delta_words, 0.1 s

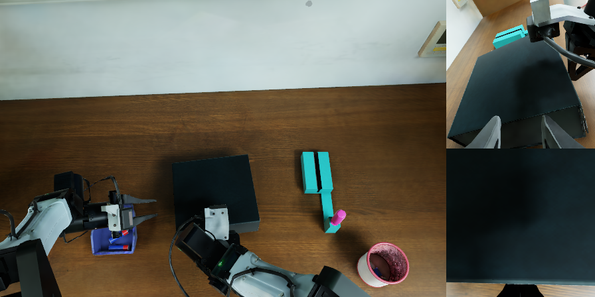R -34 901 231, -10 84 53, 99 5 12, 0. L -176 801 275, 94 27 22, 10 39 -92, 28. Camera 941, -1 88 47, 100 1 0

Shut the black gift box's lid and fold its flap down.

R right 8 down 6 away 10 tipaway 3 cw 1 tipright 3 L left 1 down 1 away 1 tipaway 0 open 1
